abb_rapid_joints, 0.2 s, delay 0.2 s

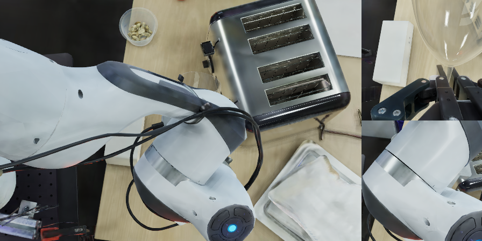R joints 18 12 -28 -136 43 123 56, 448 20 188, -10 52 -85, 98 -10 -18, 10. Camera 415 -174 1153, 2 24 -97, 100 -10 0
MoveAbsJ [17.7,11.5,-28.2,-135.9,43.1,123.0,56.3], vmax, fine, tool0;
g_MoveTo 10.0;

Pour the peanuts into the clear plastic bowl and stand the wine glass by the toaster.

MoveAbsJ [4.4,26.9,-26.4,-125.1,61.7,106.2,33.5], vmax, fine, tool0;
g_MoveTo 0.0;
